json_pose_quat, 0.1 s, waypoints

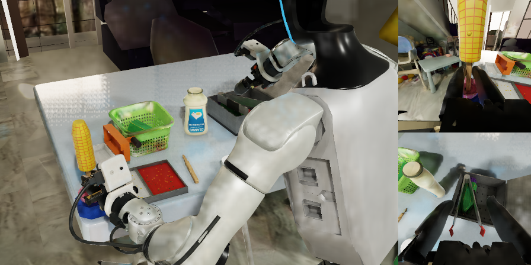R 347 -281 110, 68 -8 -73, -12 -99 0, 69. L 367 194 77, 99 -9 4, -9 -100 0, 9. Camera -261 594 571, 58 -66 -48, -75 -66 0
{"right": {"position": [0.347, -0.281, 0.110], "rotation": [0.023, 0.928, -0.054, 0.369], "gripper": 0.069}, "left": {"position": [0.367, 0.194, 0.077], "rotation": [0.033, 0.690, -0.031, 0.722], "gripper": 0.009}}

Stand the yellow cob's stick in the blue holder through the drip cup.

{"right": {"rotation": [0.021, 0.929, -0.050, 0.366], "gripper": 0.070}, "left": {"position": [0.366, 0.192, 0.064], "rotation": [0.036, 0.694, -0.031, 0.718], "gripper": 0.000}}
